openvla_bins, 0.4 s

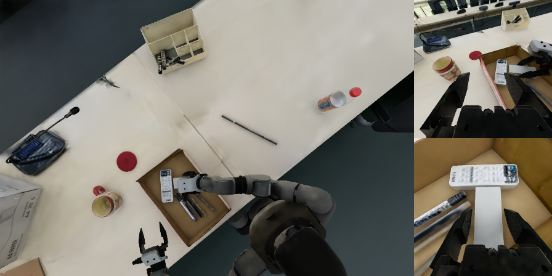R -95 188 863, -67 12 73, -9 -99 8, 56. L -196 317 719, -32 -83 46, 95 -30 12, 62. Camera 901, 0 -5 -100

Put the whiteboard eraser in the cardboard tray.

136 122 87 126 117 122 177 128 128 128 128 128 128 192
